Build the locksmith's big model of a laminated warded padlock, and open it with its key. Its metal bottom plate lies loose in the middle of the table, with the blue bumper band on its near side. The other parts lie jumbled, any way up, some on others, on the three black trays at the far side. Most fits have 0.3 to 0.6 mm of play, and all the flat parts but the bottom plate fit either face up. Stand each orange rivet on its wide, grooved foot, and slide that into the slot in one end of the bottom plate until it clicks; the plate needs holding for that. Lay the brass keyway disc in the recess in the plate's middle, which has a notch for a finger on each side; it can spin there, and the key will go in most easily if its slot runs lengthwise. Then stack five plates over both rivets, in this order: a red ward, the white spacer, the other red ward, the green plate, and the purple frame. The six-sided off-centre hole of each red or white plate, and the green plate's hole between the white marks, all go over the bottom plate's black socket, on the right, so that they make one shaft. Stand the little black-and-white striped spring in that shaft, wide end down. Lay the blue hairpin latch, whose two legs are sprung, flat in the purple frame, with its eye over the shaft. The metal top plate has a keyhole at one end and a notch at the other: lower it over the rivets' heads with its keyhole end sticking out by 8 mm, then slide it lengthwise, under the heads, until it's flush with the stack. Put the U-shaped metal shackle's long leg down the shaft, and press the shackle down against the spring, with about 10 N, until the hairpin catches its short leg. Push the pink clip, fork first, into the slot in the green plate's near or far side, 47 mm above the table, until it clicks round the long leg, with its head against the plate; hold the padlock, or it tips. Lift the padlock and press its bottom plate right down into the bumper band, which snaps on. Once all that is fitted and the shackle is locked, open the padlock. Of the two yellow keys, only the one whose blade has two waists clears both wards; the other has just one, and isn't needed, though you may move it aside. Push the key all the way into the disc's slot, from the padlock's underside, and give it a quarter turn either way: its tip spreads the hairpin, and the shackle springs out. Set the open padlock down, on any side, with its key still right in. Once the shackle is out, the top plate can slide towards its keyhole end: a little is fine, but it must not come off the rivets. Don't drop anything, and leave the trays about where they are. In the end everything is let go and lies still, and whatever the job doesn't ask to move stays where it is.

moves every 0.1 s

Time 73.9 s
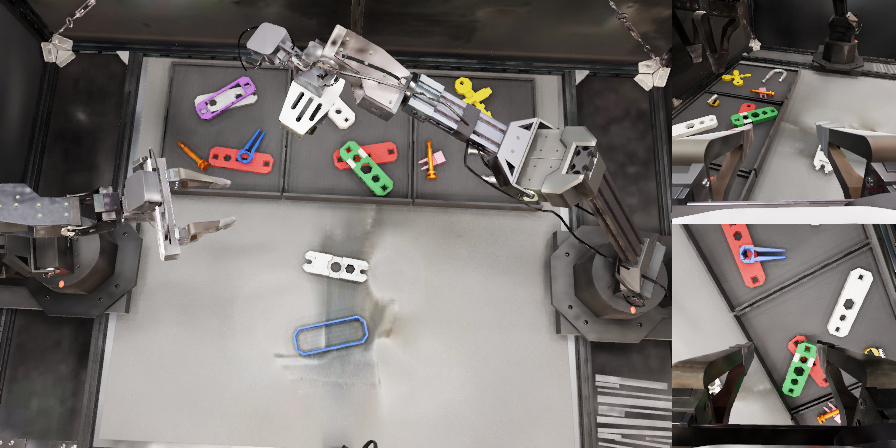C577 R487722345481598507451497413053 L458722309594529520479502598052

R513503492500498499500 L494506496499501505500
R525506485500496498500 L489512492497503510500
R532499480501495500500 L486515490497504514500
R521492486502496502500 L491508494498503509500
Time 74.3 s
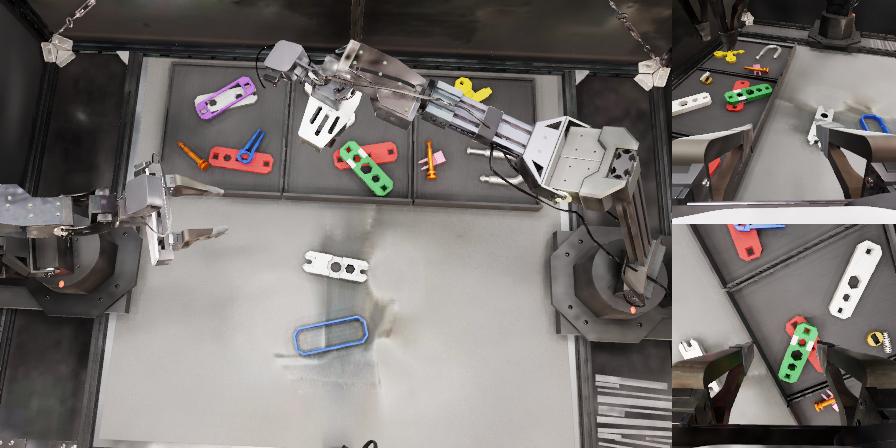C577 R496727340485599505454498411053 L454728307590541516482503598052

R520494483502496501500 L493504495499503508500
R525498480501495500500 L492504495499503510500
R531499476501494500500 L490506494498503512500
R521496484501495501500 L494501497499501508500
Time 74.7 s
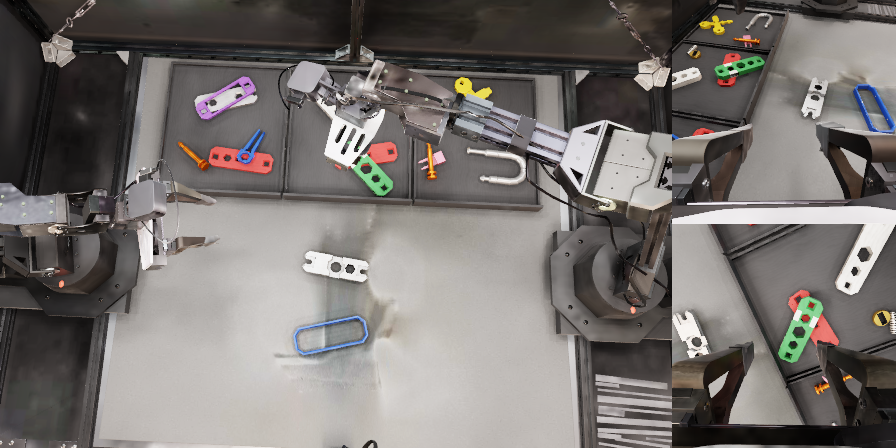C577 R505729334486599505458499409053 L450732304584553512485502599052

R520497482501495501500 L494501498499501508500
R526500480501495500500 L494501496499503510500
R531501477501494499500 L493503493499504512500
R520499484501495500500 L496500496499503508500
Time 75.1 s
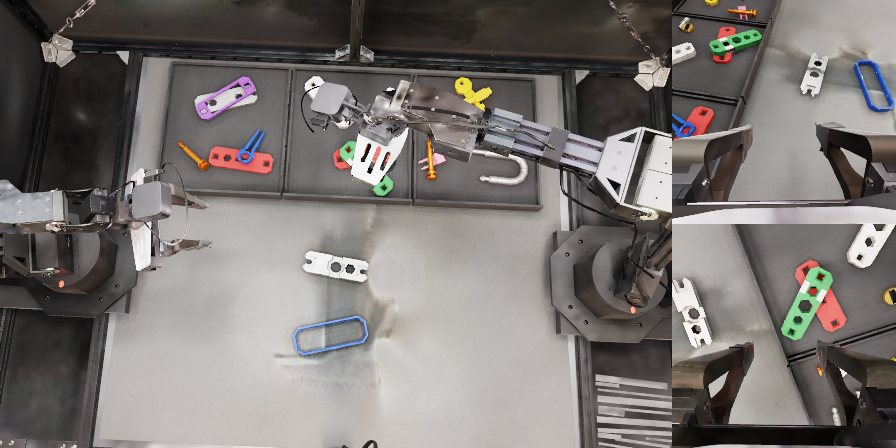C577 R514730327488599504463499407053 L446734303576564509487502599052

R520501483501495500500 L497502496499503509500
R527503482501495499500 L496502495499503511500
R532504477501494499500 L494505495499503514500
R520502484501496500500 L497502496499502509500
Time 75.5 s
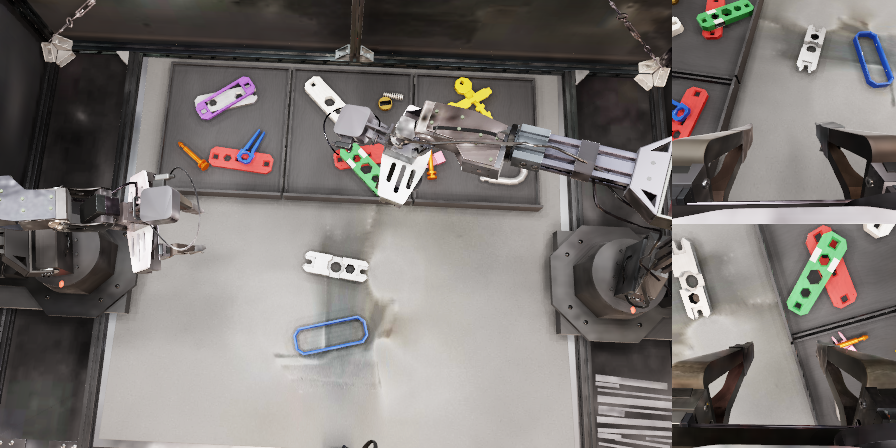C577 R523732321490599504468500405053 L443737301567574506490501599052

R520503485501496500500 L498501496499502509500
R526505482501494499500 L497502496499503511500
R532506478501493498500 L495504495499504514500
R521504484500495499500 L498501496499503509500
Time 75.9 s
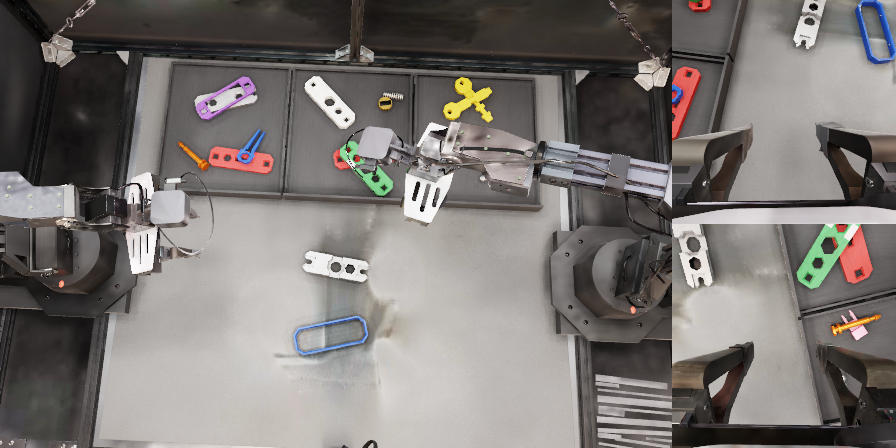C577 R532734315491600503473501404053 L441739300556583504492501600052

R521505484500495499500 L498500497499502509500
R526507482500495498500 L498501496500503511500
R532509477500494498500 L496503495500504514500
R521506484500495499500 L499500496500503509500
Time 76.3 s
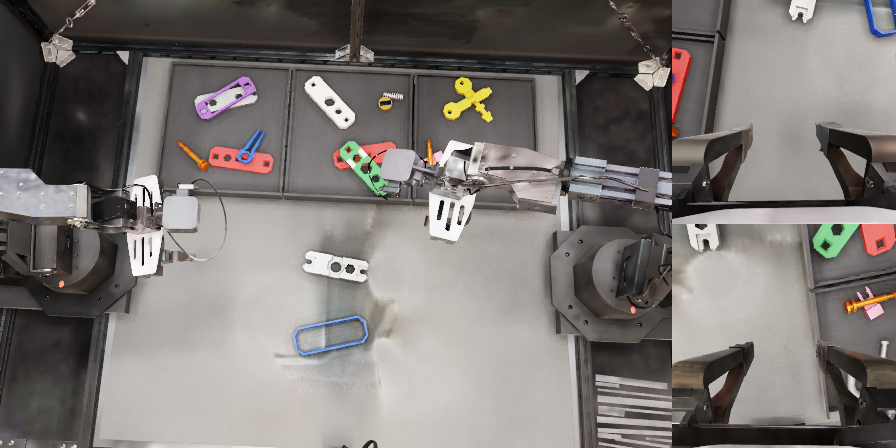C577 R541736308493600503478501402053 L438741299543590502495500600052

R522507484500495498500 L499500497499503509500
R527508482500495498500 L498501497499503511500
R532509478500494498500 L497502496500503513500
R522508485500496498500 L499500496500503508500
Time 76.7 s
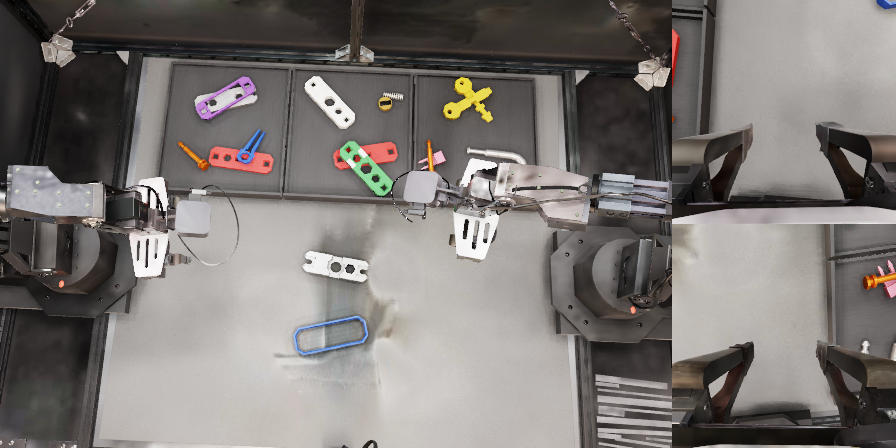C577 R550738302494600502484501401053 L436742298530595501497500600052

R522508485500496497500 L500500496500503509500
R527509483500495497500 L499500497500503511500
R530510479500494497500 L498501496500504512500
R523509485500496498500 L499500497500503508500
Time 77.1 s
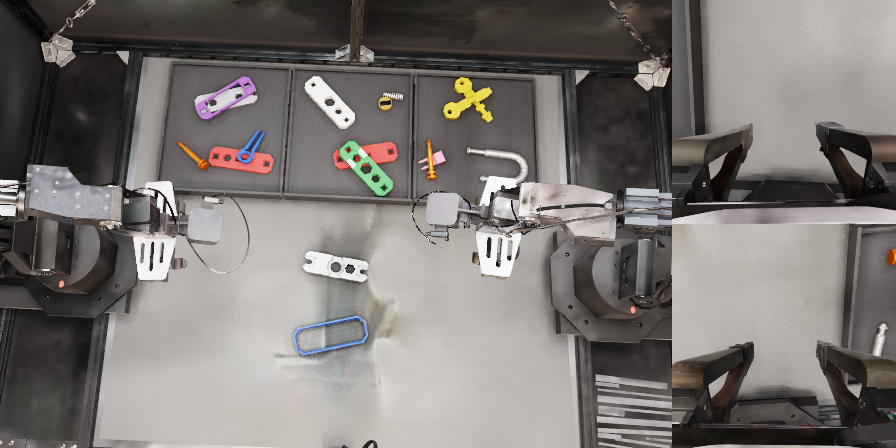C577 R558740296496600501489501401053 L434744297517599500501500600052

R519508488500497498500 L500499498501502507500
R517507489500497498500 L501498498501502506500
R516507489500497497500 L502498498500502506500
R514507490500497497500 L502498498500502505500
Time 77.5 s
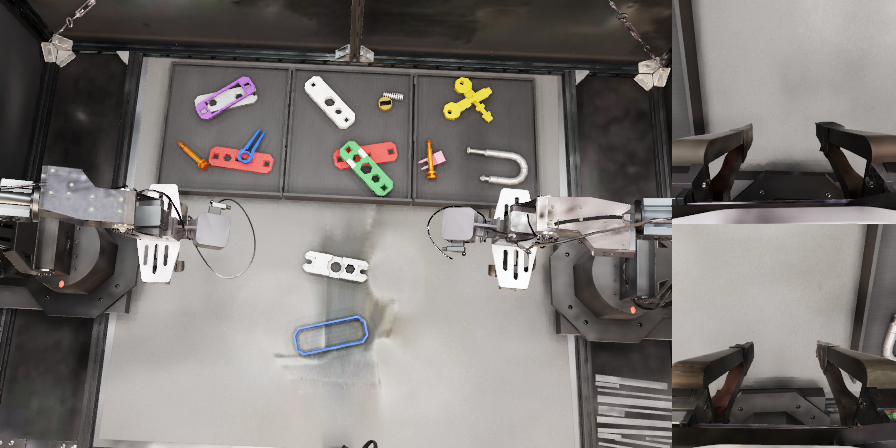C577 R564741292497600501493501400053 L433745296508600501502499600052

R512506492 L502498498500502503500
R510506493 L503497498500501502500
R509505495 L503497499500502502500
R508505495500499498500 L503497499500502502500
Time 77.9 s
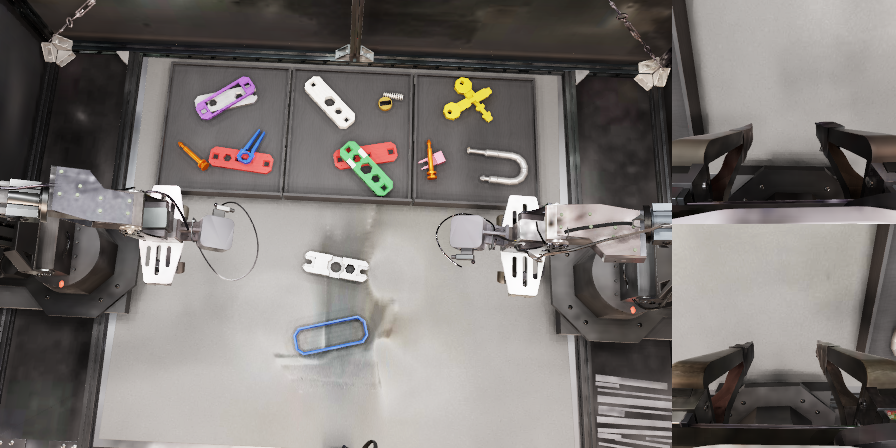C577 R567742290497600501494501400053 L432745296503600501503499600052

R508505495 L503497499500501502500
R508505494500498498500 L503497498500501502500
R505505496 L504497499
R503504498 L505496499
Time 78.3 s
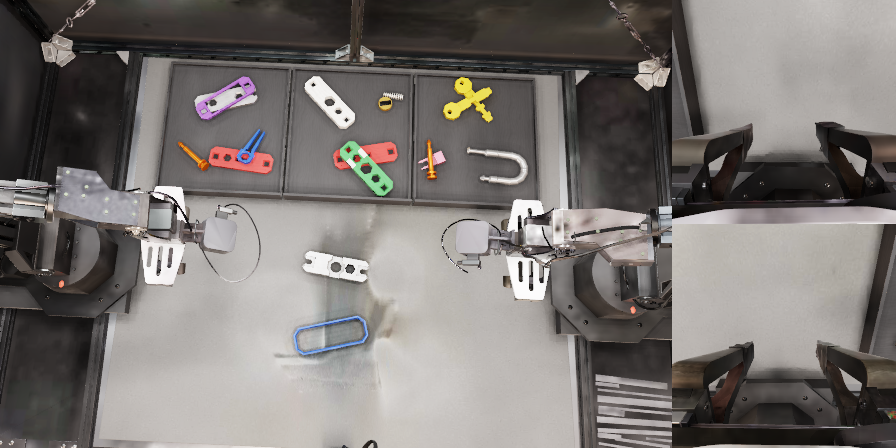C577 R569742288497600501496501400053 L432745296500600501504499600052

R502504499 L503496499
R502504499 L504496499
R501504499 L502498500
R501504499 L502498500
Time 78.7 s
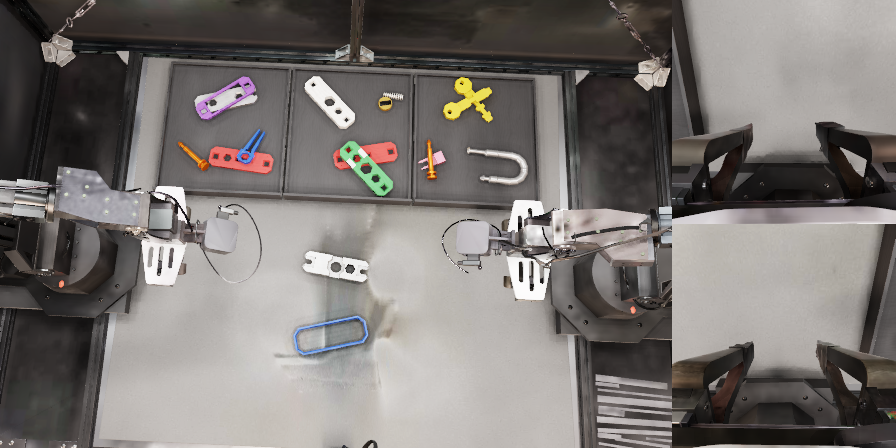C577 R569743288498600501496501400053 L432745296500600501504499600052

R501503500 L501498500
R501503500
hold
hold
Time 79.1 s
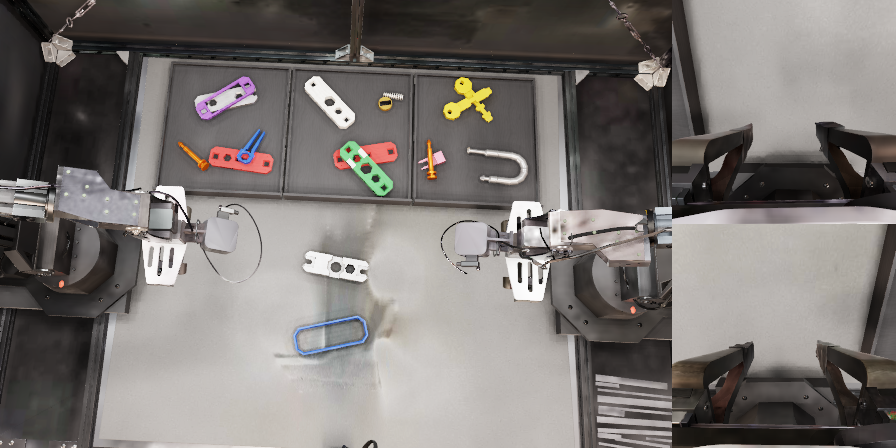C577 R570743288499600501496501400053 L433744296500600501505499600052

hold
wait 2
R494502510498508500500
R489504520497515499500
R484505528496521499500
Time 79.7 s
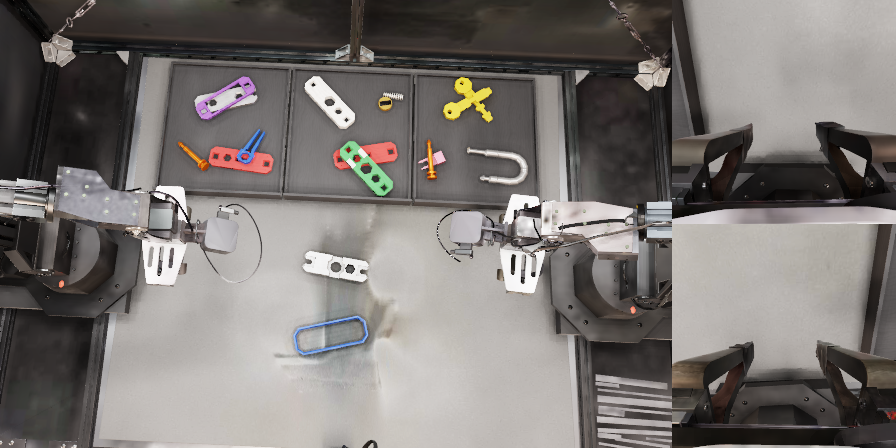C577 R568745292501600498485499401053 L433744296500600501505499600052

R482504529496522500500
R481503529496522500500
R481503529496522500500
R481503530496522500479
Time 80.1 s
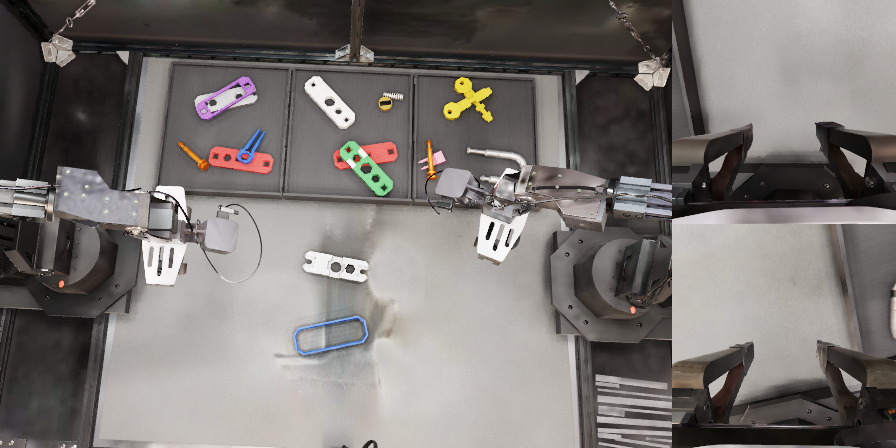C577 R563748302502600493460494409048 L433744296500600501505499600052

R481503530496522500479
R481503531496522499488
R481502531497521499500
R481502531497521499500
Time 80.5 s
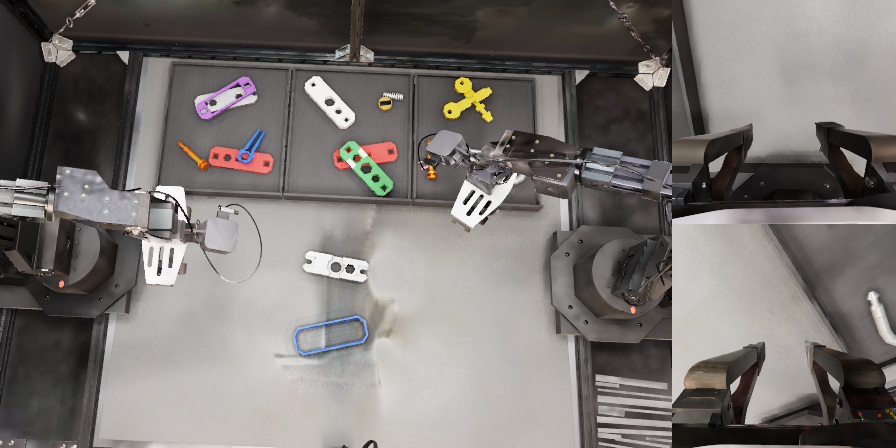C577 R558750312502599487437492423033 L433744296500600501505499600052

R482503530496521498500
R482502531496521498500
R482501531497521498500
R483502531497521497500
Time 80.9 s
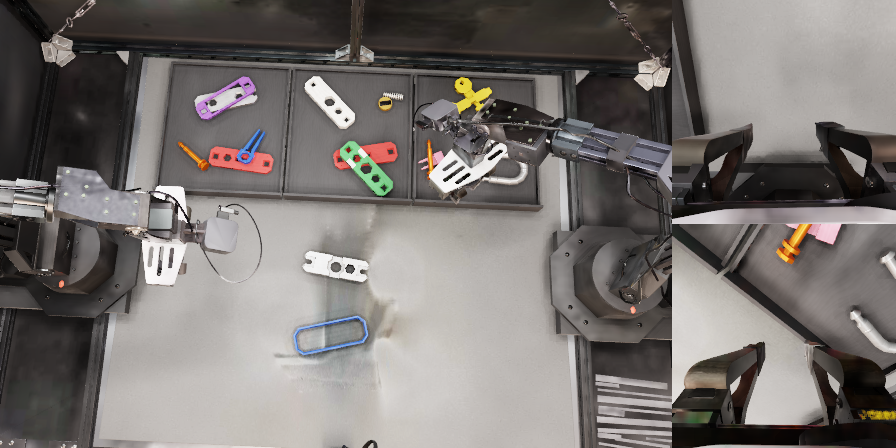C577 R553753322503598481419492442033 L433744296500600501505499600052

R483502531497521497500
R483501531497521497500
R483500532498521497500
R484499530498519497500
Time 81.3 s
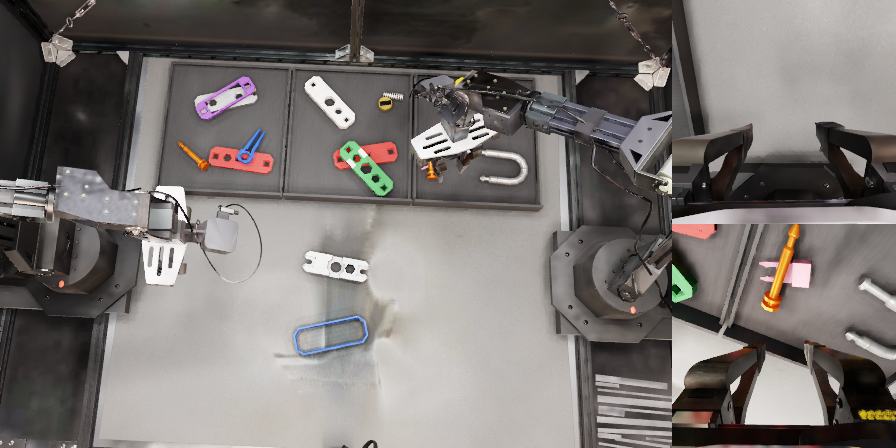C577 R548755332504597476407495465033 L433744296500600501505499600052

R486499526498516498500
R488497522498513498500
R492496515500508499500
R493494513500507500500
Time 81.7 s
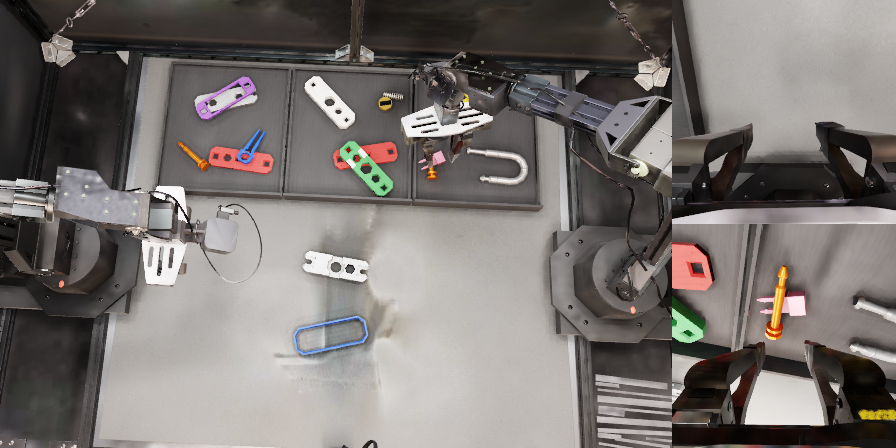C577 R545757338504596473402498479033 L433744296500600501505499600052

R493494513500507500500
R493494513500507500500
R494494513500506500500
R494494512501506501500
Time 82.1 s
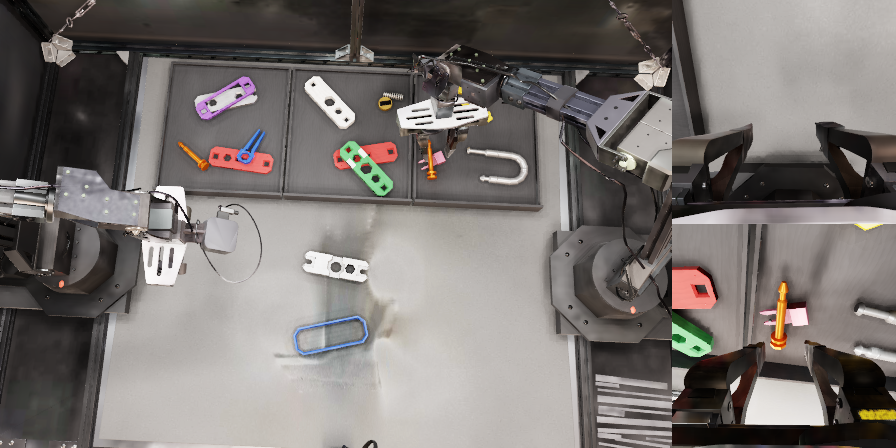C577 R544758341505596471401500486033 L433744296500600501505499600052

R494493512501506501500
R494493512501506501500
R495492510501504501500
R497492507
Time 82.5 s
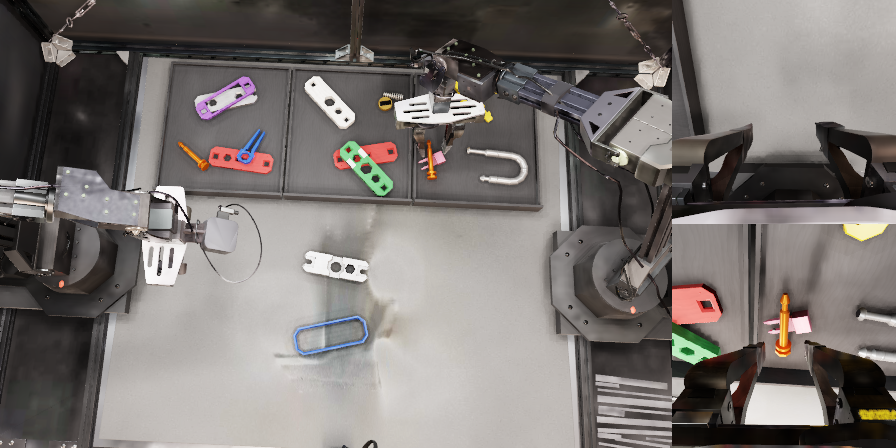C577 R542758343504595470400501491033 L433744296500600501505499600052

R498491506
R498491506
R498491505
R498491505
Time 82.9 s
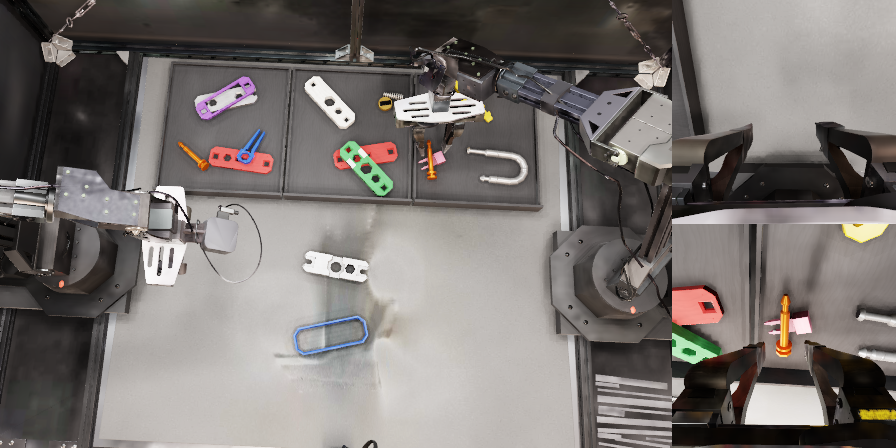C577 R542758343504595470400501491033 L433744296500600501505499600052

R499493504
R499493503
R498493502
R499496501
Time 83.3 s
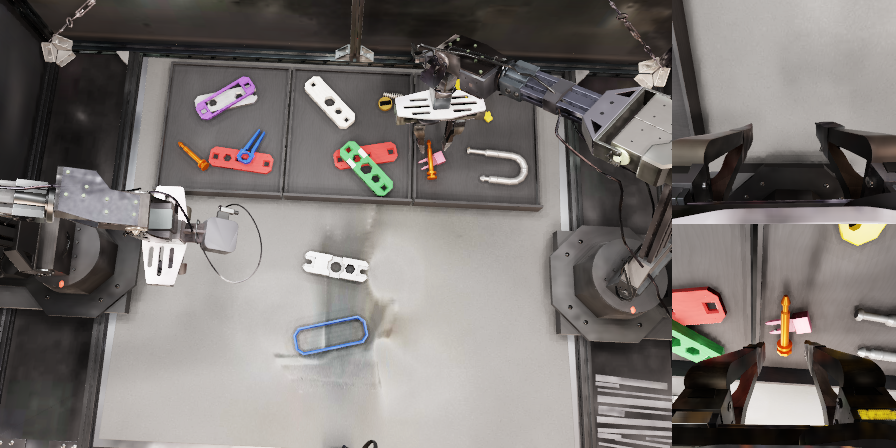C577 R542757344503596471400500492033 L433744296501600501505499600052

R499497501
hold
hold
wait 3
R501507499
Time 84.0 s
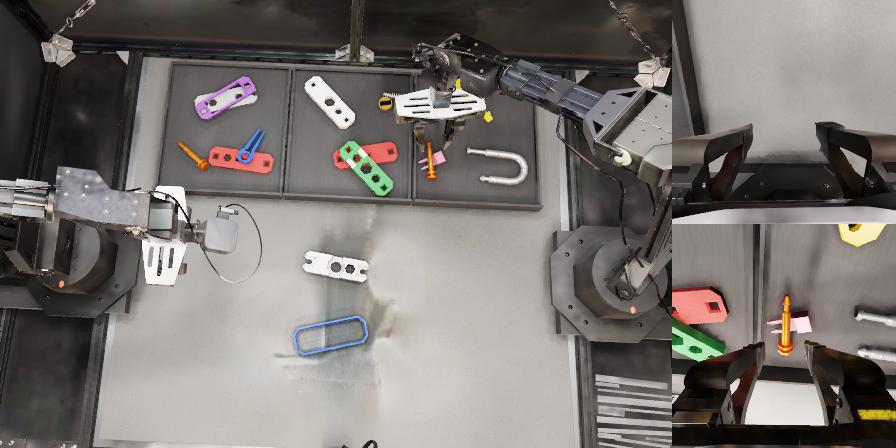C577 R542756344502596471400500492033 L433744296501600501505499600052

R500512499500499500500
R500513499
R503516497
R504518496498499498500
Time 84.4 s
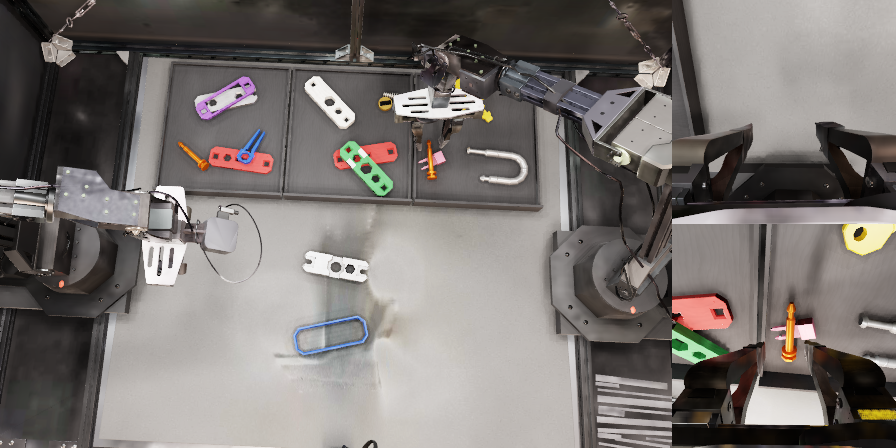C577 R541758345501596473400498492033 L433744296501600501505499600052

R504519496498499498500
R504517496498499498500
R504516496498499498500
R504516496498499498500
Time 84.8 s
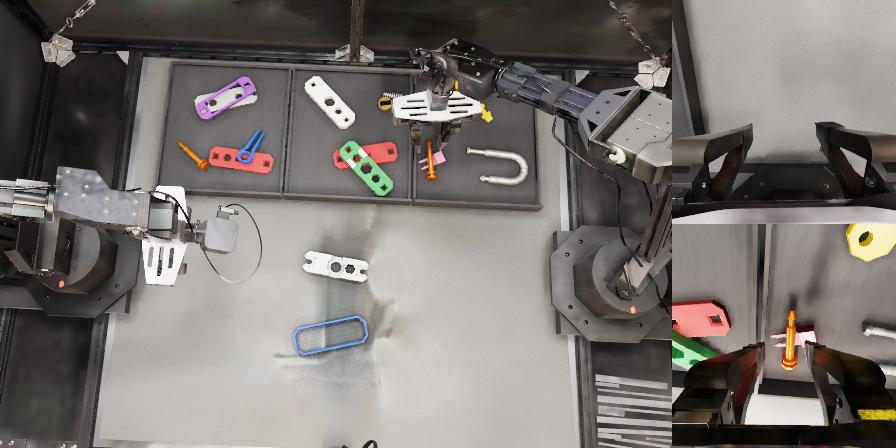C577 R541760346501596473400498492033 L433744296501600501505499600052

R504515496497499498500
R505514495497499498500
R505511496498499498500
R505510496
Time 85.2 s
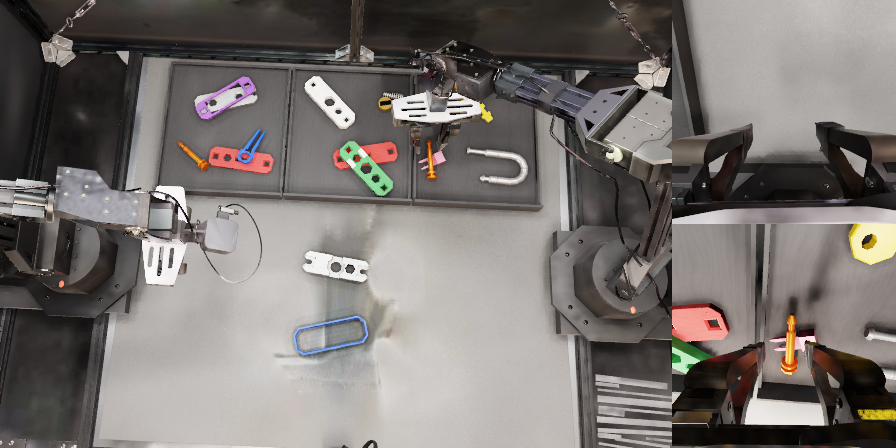C577 R541762346501596473400498492033 L433744296501600501505499600052

R504510495498499498500
R504510495498499498500
R504509496498499498500
R503507496
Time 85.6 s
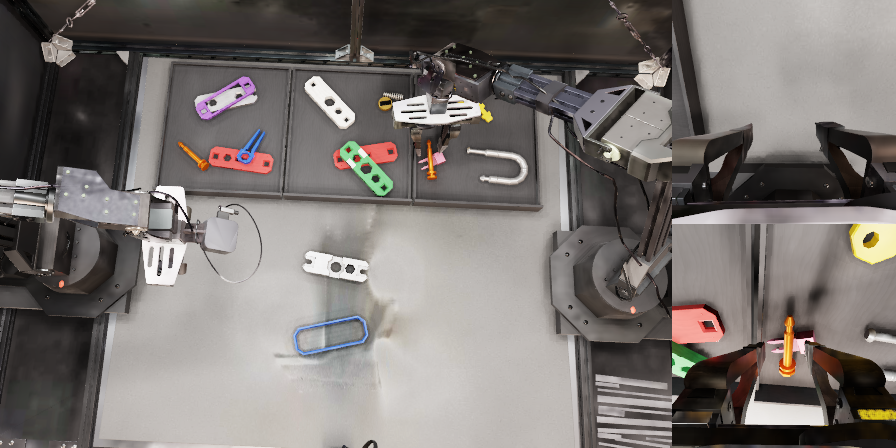C577 R542763345502596472400499492033 L433744296501600501505499600052

R502504498
R501502498
hold
hold
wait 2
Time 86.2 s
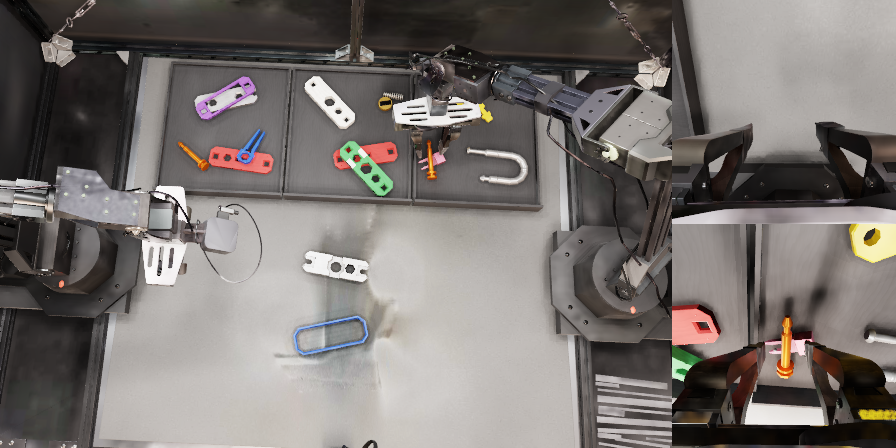C577 R542764344502596471400500491033 L433744296501600501505499600052

R501500500500500500468
R500500500500500500468
R499500500500500500482
hold
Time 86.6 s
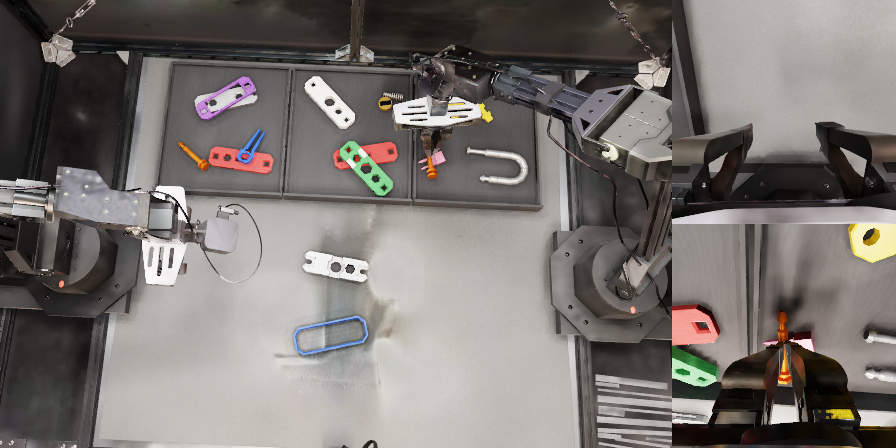C577 R542764344503596471400500491000 L433744296501600501505499600052

hold
hold
hold
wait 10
R500500501500500500531
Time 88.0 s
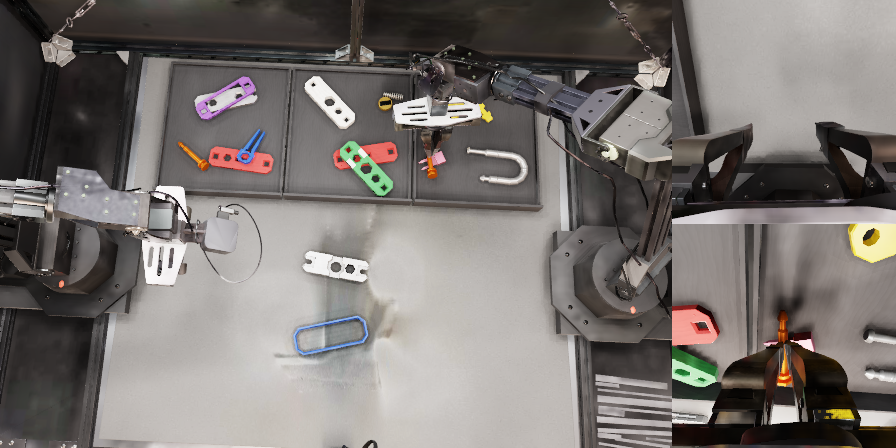C577 R542764344503596471400500491004 L433744296501600501505499600052

R500500500500500500531
R499499500500500500522
R499499501500500500505
hold
